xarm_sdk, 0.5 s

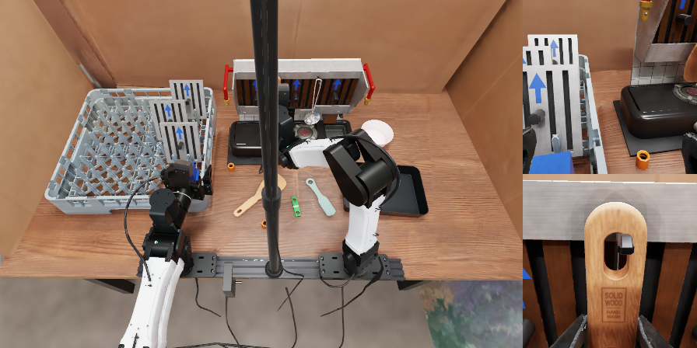R 477 -24 247, 100 1 -2, 1 -100 2, 26. L 242 214 194, 98 -19 -8, -18 -98 2, 88. Camera -196 12 880, 52 1 -86, 1 -100 -1
right.set_servo_cartesian([476.5, -23.6, 246.9, 134.0, -88.5, 46.8])
right.set_gripper_position(250)
left.set_servo_cartesian([242.3, 214.0, 194.2, 167.6, -85.3, 1.7])
left.set_gripper_position(850)

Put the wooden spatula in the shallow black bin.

right.set_servo_cartesian([459.9, -24.3, 257.1, 250.9, -89.9, -70.1])
right.set_gripper_position(0)
left.set_servo_cartesian([242.3, 214.0, 194.3, 167.7, -85.3, 1.7])
